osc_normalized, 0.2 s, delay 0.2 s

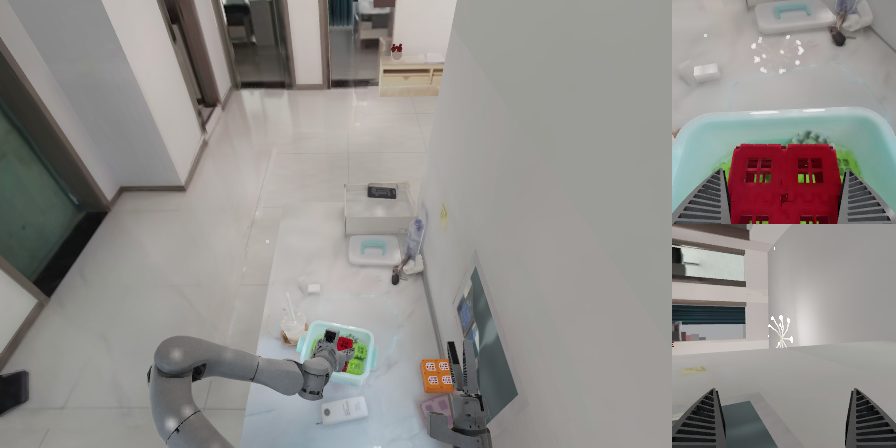R 320 -255 467, 91 -2 41, -41 1 91, 119. L 485 48 124, 60 -18 -78, -30 -95 -1, 109. Camera -51 38 1292, 70 0 -72, -3 -100 -2

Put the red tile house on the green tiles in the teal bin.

[0.000, 0.000, 0.000, 0.000, 0.000, 0.000, -0.99, 0.004, -0.001, -0.031, 0.000, -0.005, -0.001, -0.73]
